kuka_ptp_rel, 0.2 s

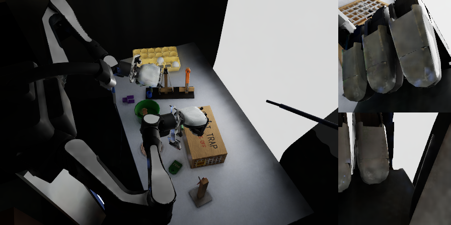R joints -14 -63 30 -86 -69 33, 400 -93 175, 15 42 -89, -99 4 -15, 59, tips 32 114 70, 34 30 78, 22 72 5, 35 72 -11, 51 70 -24. L joints 29 -31 17 101 36 -9, 339 212 172, 0 -3 -100, 87 -50 2, 11, tips 38 -89 69, 36 -51 70, 19 -71 12, 34 -70 -2, 41 -78 -26. Camera 122 -570 1023, 22 56 -80, 93 -37 0

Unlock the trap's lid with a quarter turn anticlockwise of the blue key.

R: PTP_REL {A1 -3.08, A2 -2.56, A3 -0.70, A4 -3.06, A5 -5.56, A6 10.18}
R: GRIP(49.4)
R: SET_thumb({thumb_x 0.4, thumb_y -2.5, thumb_z -0.1})
R: SET_index({index_x 0.3, index_y 2.4, index_z -0.4})
L: PTP_REL {A1 7.44, A2 1.47, A3 2.06, A4 14.00, A5 -1.61, A6 -14.26}
L: GRIP(0.0)
